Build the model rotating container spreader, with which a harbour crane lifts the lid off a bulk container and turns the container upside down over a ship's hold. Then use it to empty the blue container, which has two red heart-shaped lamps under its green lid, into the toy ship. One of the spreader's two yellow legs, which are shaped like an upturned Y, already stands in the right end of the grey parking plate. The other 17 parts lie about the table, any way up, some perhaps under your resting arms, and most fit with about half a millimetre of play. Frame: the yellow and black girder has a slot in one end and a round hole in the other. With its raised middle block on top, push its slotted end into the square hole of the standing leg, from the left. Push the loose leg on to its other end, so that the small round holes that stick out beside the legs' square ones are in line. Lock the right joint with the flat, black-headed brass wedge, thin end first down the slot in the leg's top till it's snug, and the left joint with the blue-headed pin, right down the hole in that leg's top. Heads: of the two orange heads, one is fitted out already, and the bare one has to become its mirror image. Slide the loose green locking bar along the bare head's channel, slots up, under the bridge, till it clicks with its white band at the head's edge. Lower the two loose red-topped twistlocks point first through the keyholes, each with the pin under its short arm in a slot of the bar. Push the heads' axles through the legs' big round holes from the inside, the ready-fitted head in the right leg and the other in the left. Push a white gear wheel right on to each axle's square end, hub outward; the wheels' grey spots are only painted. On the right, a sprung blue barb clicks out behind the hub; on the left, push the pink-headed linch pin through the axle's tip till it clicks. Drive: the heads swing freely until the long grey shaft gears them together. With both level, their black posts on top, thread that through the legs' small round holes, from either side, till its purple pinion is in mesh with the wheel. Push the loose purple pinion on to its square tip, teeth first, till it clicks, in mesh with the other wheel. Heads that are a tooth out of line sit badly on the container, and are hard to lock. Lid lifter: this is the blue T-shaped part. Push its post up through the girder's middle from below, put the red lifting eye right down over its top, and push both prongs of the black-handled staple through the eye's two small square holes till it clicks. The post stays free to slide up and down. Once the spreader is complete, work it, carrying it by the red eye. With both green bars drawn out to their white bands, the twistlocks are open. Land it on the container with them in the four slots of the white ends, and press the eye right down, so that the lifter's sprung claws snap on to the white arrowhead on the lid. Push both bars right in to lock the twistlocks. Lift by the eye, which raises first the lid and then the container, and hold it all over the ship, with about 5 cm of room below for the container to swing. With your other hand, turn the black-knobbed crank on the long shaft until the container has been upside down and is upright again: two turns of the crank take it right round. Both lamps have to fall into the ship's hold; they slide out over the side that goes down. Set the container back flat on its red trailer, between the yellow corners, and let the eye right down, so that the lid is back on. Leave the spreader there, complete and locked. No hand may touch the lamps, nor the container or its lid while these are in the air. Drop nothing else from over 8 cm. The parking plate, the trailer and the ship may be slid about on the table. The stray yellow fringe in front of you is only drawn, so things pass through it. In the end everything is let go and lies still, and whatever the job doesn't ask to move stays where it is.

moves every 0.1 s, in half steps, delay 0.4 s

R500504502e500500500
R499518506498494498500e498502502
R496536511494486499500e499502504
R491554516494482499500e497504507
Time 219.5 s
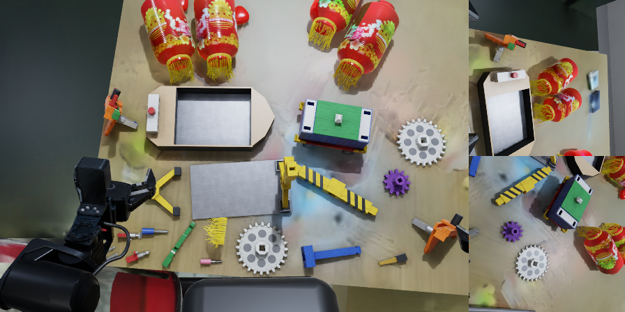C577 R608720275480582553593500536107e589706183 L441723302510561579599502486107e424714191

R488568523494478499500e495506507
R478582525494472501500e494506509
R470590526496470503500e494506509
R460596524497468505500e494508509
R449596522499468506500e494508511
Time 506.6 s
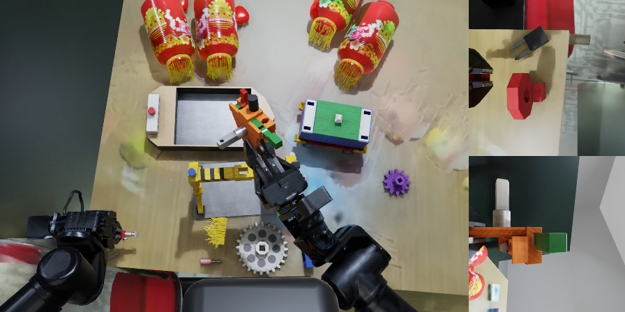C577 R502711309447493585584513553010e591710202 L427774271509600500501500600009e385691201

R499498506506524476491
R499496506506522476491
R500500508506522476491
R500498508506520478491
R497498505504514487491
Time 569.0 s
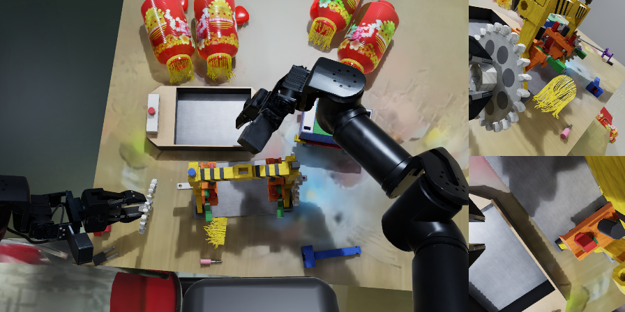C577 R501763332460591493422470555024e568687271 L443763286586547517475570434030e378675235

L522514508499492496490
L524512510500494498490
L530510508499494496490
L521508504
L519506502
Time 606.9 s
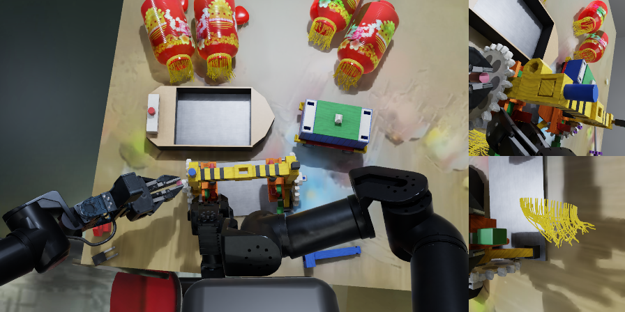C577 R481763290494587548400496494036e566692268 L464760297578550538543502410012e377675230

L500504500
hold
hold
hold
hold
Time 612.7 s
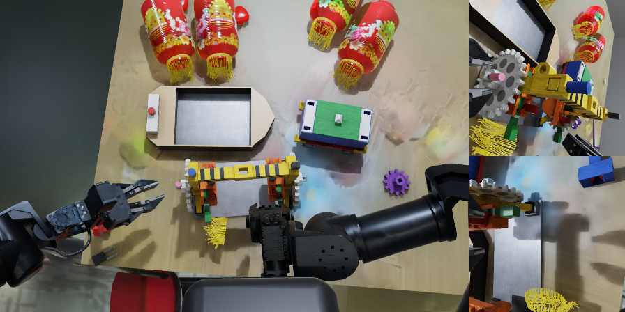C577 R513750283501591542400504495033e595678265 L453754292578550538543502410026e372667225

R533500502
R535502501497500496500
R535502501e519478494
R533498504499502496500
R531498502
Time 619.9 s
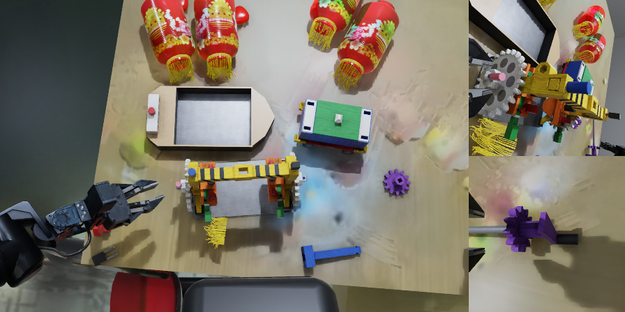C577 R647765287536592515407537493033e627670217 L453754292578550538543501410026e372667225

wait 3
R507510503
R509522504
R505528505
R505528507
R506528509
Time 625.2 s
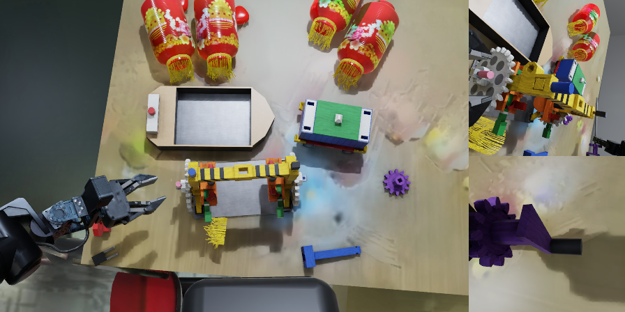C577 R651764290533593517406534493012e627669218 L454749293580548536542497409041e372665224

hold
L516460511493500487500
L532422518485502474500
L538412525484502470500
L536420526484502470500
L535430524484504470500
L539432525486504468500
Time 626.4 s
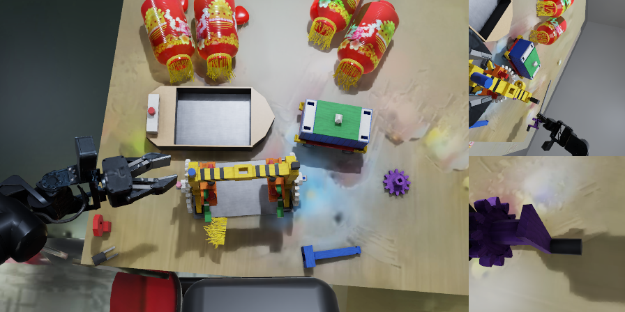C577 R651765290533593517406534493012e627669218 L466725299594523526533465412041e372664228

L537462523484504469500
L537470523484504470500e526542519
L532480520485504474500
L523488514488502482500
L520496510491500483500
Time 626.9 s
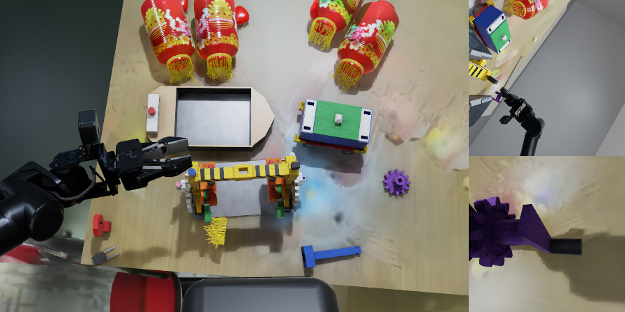C577 R651765290533593517406534493012e627669218 L474713304598503522520446418041e375669233

L518496511491500483500
L518500509491502485500
L514502508494502489500
L512504508495500493500
L511506506495500493500
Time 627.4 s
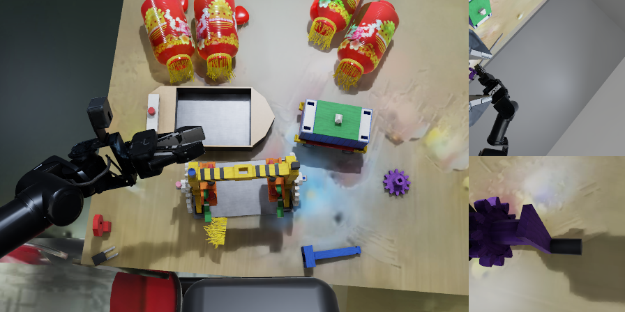C577 R651765290533593517406534493012e627669218 L481707309596483520504433425041e381677237

L511506504495502493500
L511506504495502493500
L511506504495500493500
L507506503497500494500
L504506499
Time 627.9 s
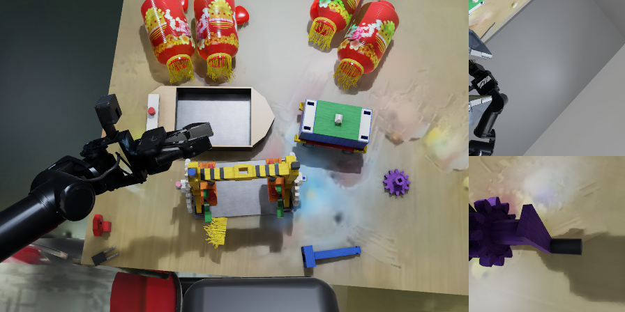C577 R651765290533593517406534493012e627669218 L484707311595476520497430429041e384681240

L502504500
hold
hold
hold
hold
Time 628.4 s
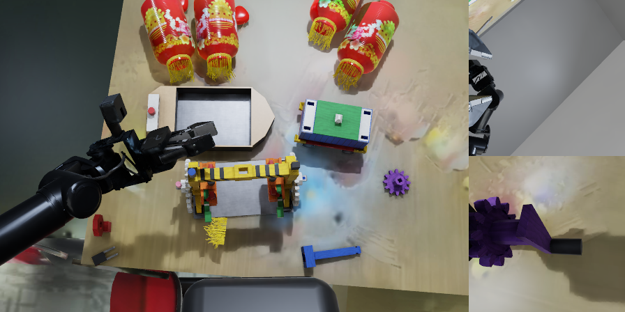C577 R651765290533593517406534493012e627669218 L486708312594472520494428431041e386684241

hold
R471500518505498507490e500502500
R396492561519490527490e498504498
R297466609536482550490e498508498
R215422629548478570490e495512497
R313440577531486545490e497510496
R300406559532486549490e497510496
R228344557541482574490e495512495
R303376536528484552490e495510497
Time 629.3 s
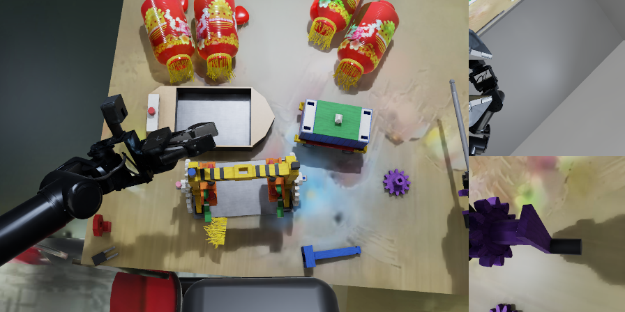C577 R622760305507593536401511490012e627670217 L486708311594472520494428431041e386684241

R334370508521486547490e496510499
R307328495524486563490e495510497
R317316482526484562490e495510495
R400390479513490536490e497508496
R461458487505496513490e498504498
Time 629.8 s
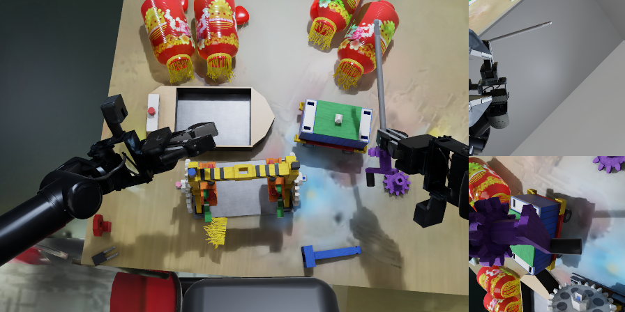C577 R569732319459571558409468475012e626672216 L486708311594472520494428431041e386684241

R491490498
hold
hold
hold
R488496502501500504490
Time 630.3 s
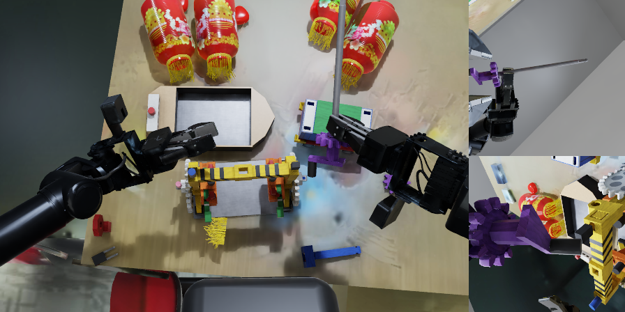C577 R540703316434545561426444462012e625673216 L486708311594472520494428431041e386684241

R476492505503498507490
R471488508504498509490
R471488508504498509490
R471488510506498509490
R471488508506498509490
R471488508504498509490
R473490507503498507490
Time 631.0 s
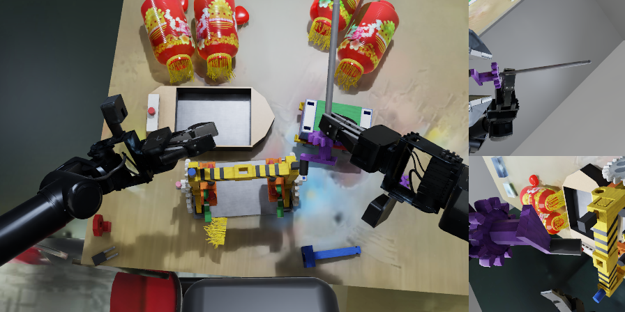C577 R536702317432540561429442460012e624677217 L486708311594472521494428431041e386684241

R473490507503498507490
R471490508503498507490
R471490508506498509490
R471490508506498509490
R469492506504498509490
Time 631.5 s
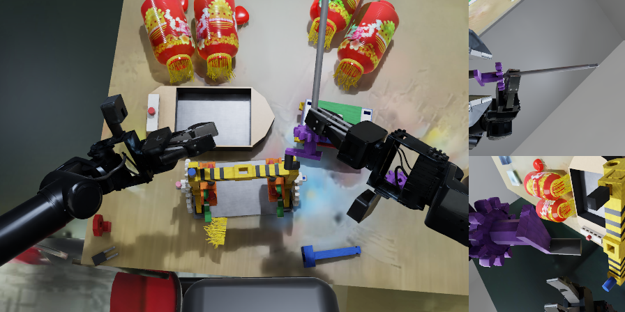C577 R529700319429534561434439457012e620683219 L486708311594472521494428431041e386684241

R469490508504498509490
R469490508504498509490
R473492507503498507490
R473492505503498507490
R471492508506498509490
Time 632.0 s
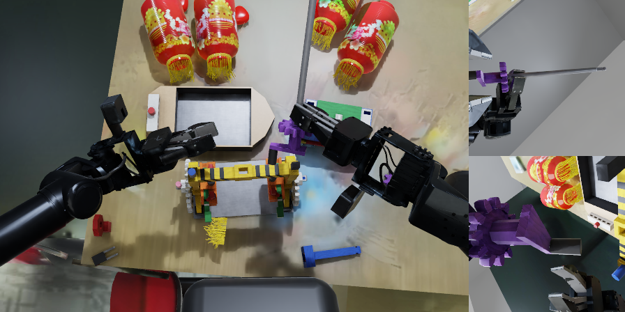C577 R522698320426526562439436453012e615689221 L486708311594472521494428431041e386684241

R469492508506498509490
R471494506503498507490
R473494505503498507490
R476494505503498507490
R478496504503498507490
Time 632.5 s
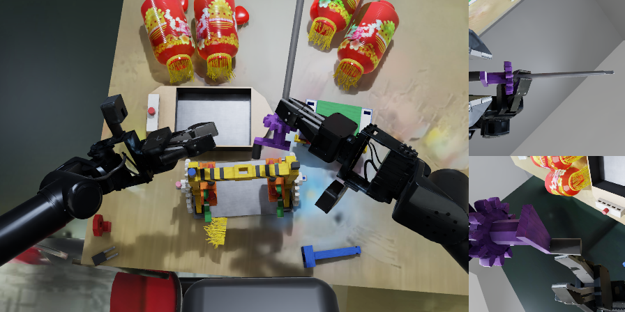C577 R516696322424519562443434450012e611694223 L486708311594472521494428431041e386684241

R481496506503498506490
R484498503
R484496503501500504490
R484498503501500506490
R486498503
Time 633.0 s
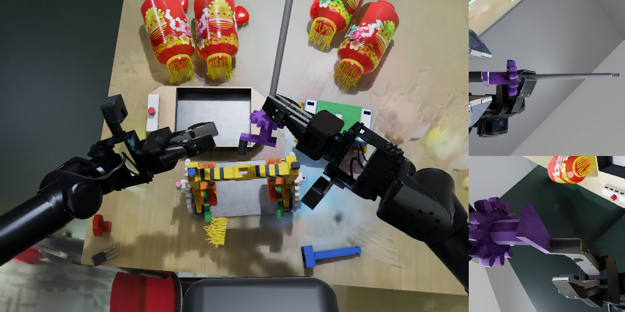C577 R510695323422512561448433447012e606698225 L486708311594472521494428431041e386684241

R488500502503498504490
R489498504
R488500502
R488498502500498502490
R490500502501498504490
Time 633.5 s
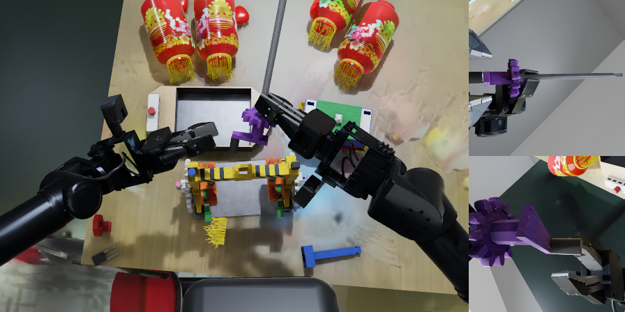C577 R507694324421509561451432446012e603700226 L486708311594472521494428431041e386684241

R492500502
R492500502
R492500502502500502490
R492498502
R490500502
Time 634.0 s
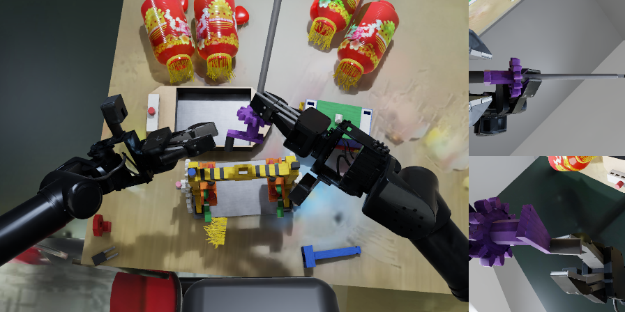C577 R505694324420507560453431445012e602701226 L486708311594472521494428431041e386684241

R490500502500498502490
R492498502
R492498502500500502490
R492500502
R492500502501500504490
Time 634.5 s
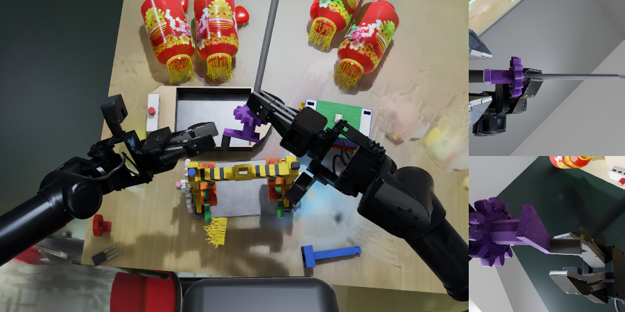C577 R503694325420505560454431444012e600703227 L486708311594472521494428431041e386684241

R494500501
R496502499
R498502498
hold
hold
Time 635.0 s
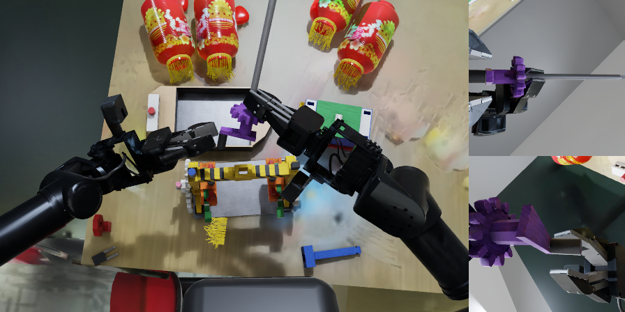C577 R502694325420503560455431444012e599703227 L486708311594472521494428431041e386684241

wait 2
L511498504
L524494506
L532490506500502500500
L532488506
L532488506
L527490505
L519492502
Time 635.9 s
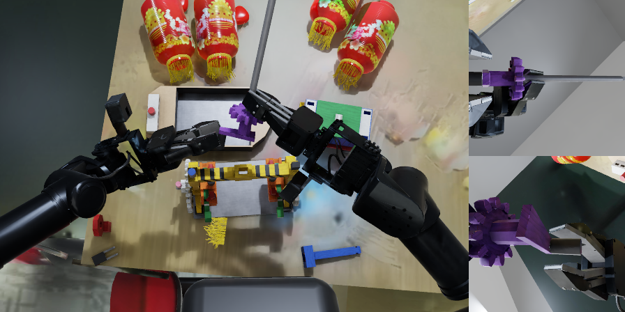C577 R501694325420503560455431444012e599704227 L489708312594472521494428431041e387685242

L515494501
L515496501
L515494501
L513494502
L509496502
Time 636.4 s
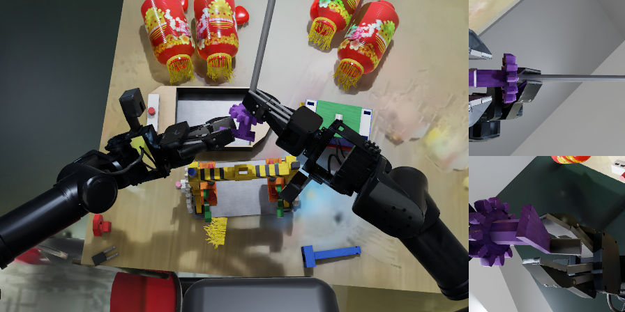C577 R501694325420503560455431444012e599704227 L495706314594472520494428431041e390686244

L509496502
L511496502
L511496502
L506496499500502500460
L502498500500502500460
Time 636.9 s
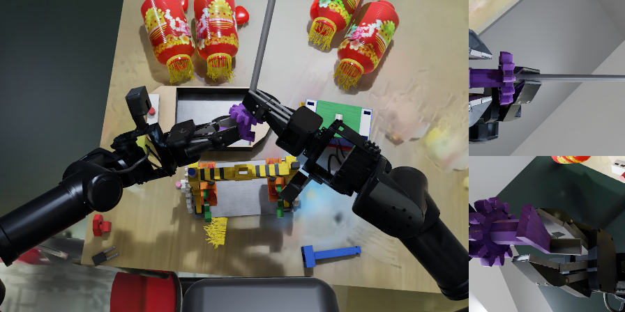C577 R501694325420503560455431444012e599704227 L498705314594472520494428431041e392687246

L500498500500500500471
L500500500500500500478
L500500500500500500478
L500498500500500500478
L500498500
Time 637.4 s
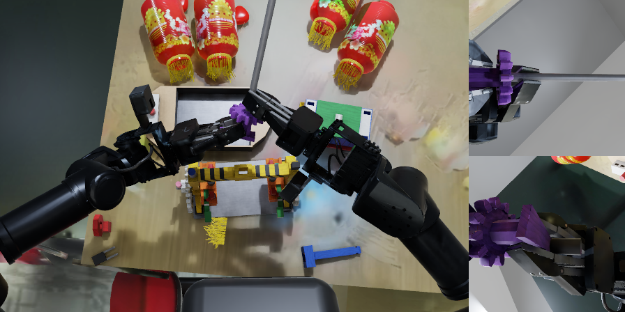C577 R501694325420503560455431444012e599704227 L499705314594472520493428431023e392687246

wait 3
R500500500500498500516
R500500500500498500516
R500500500500500500513
R502504502
R502504502
R502504502
R502504502
R509498496
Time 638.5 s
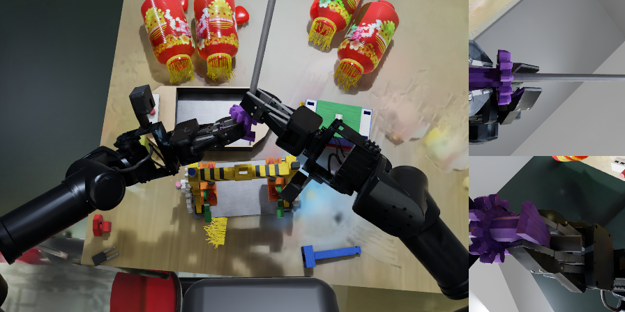C577 R501693325420502559456430443025e599703227 L499705314594473520493428431023e392687246

R517490491
R522486488
R522486486
R524486485
R520490488
R520490490
R522488488
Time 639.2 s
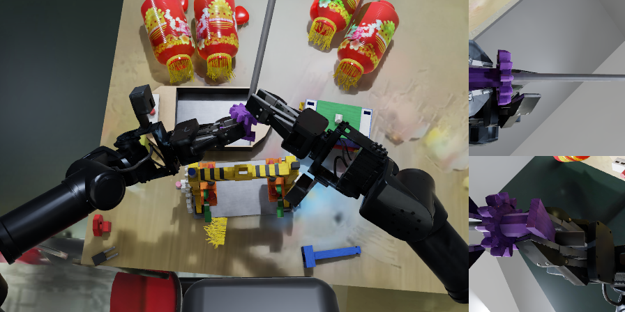C577 R504691323420502560456430443026e601702226 L499704314594472520493428431023e392687246

R524486487
R520490488
R511496494
R506500499
hold
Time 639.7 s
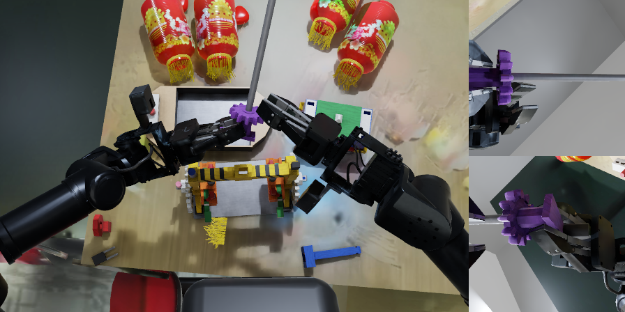C577 R508688320420502559456430443026e605699223 L499704314594472520493428431023e392687246

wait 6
L477504498501504506490
L458508494503508514490
L436508496506512519490
L431508491506514521490
L430508495506512521490
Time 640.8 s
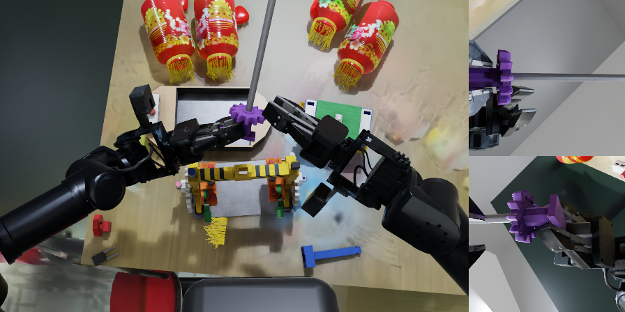C577 R510687318420502560456431443026e608698221 L499704314594472520493428431023e392687246

L429508493506512521490
L427508494506514521490
L430508495504512522490
L430508497504512522490
L429508493506514521490e486478489
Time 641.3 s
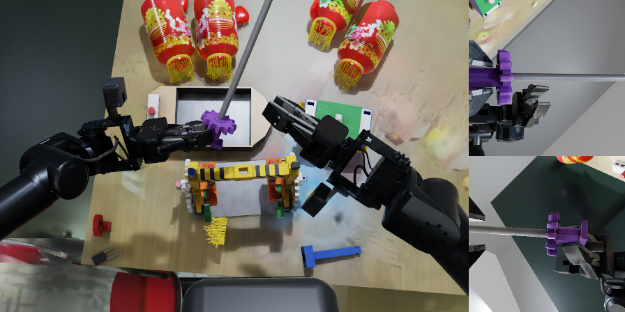C577 R510687318420502560456431443026e608698221 L485707312599487509497429430023e385678245

L430508495506512521490e488482488
L430506495506510519490
L427508494506512521490
L430506495506512521490
L432508495504512522490
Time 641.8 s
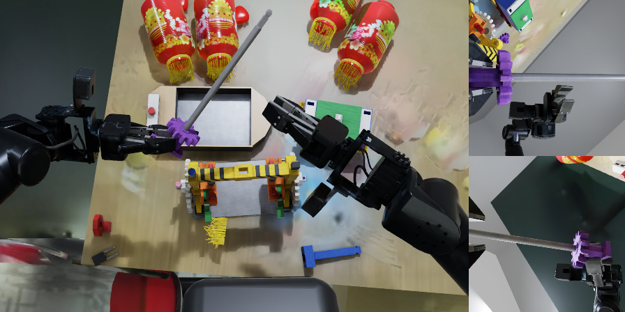C577 R510687318420502560456431443026e608698221 L466710309600508494501432427023e379669243

L429510493504514522490
L432508495506514519490
L430508495506512519490
L427508494504512522490
L429508493504512522490
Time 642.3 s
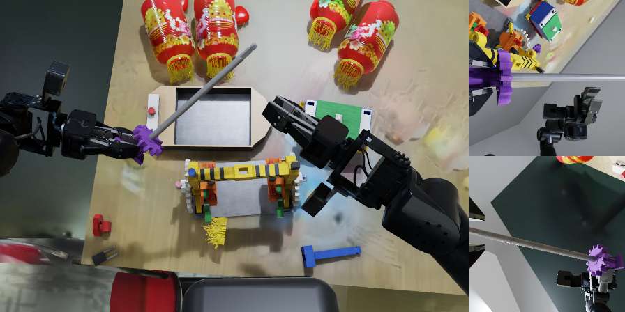C577 R510687318420502560456431443026e608698221 L450713307596525484504435424023e377664241

L431508493506512519490
L429508493506514521490
L431508493506512521490
L433508493506512519490
L427510492504514520490
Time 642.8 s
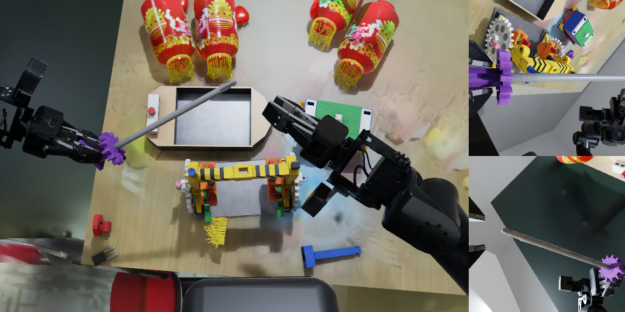C577 R510687318420502560456431443026e608698221 L430715304585545473506440420023e375660241

L429510493504512520490
L433516493506512519490
L431522491506514521490
L437522492504512520490
L448534494503510516490
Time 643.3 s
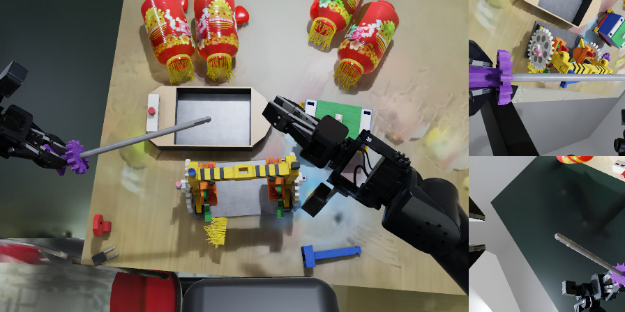C577 R510687318420502560456431443026e608698221 L412718302572561465507445417023e374657240

L452550493503508514490
L462550493500508510490
L475556495499504506490
L487560496501502504490
L491558494499502504490
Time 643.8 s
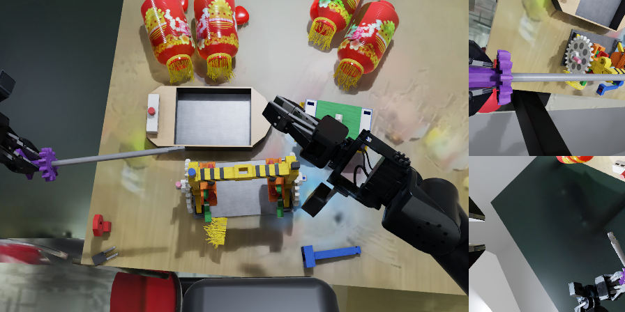C577 R510687318420502560456431443026e608698221 L396725300557573462506450414023e375657240

L493538495
L500532498
L502530498
L504530497
L504524497
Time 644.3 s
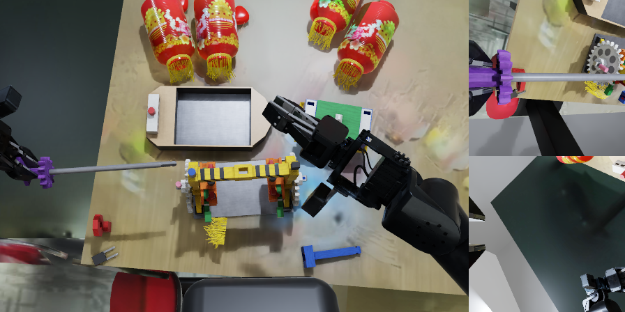C577 R510687318420502560456431443026e608698221 L391736299552576461506451413023e377662243

L504520497
L502512498
L504510499e502492508
L508510500e502490508
L508506500
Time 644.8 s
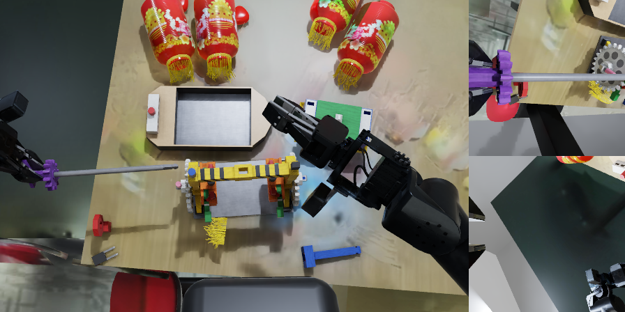C577 R510687318420502560456431443026e608698221 L391743299552576461507451413023e379665245

L511506502
L512506500
L508504500
L504502499
hold
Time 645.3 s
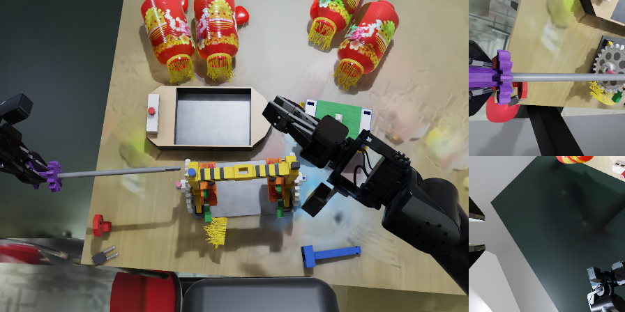C577 R510687318420502560456431443026e608698221 L392745299551576460507450413023e379664246

hold
L508506500500502498490
L514510499
L516510499499502496490
L512506500
L508504500
